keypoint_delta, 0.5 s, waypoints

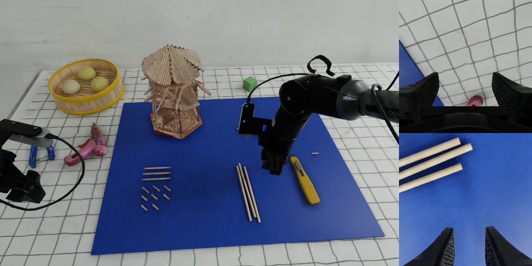R 162 490 343, -7 100 6, 21 -4 98, 21. L -344 428 232, 5 99 11, -96 2 29, 70. Camera 535, 0 75 66, 100 0 0

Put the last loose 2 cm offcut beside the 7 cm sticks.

R636504551525502495504500506 L500500500504500499496500501
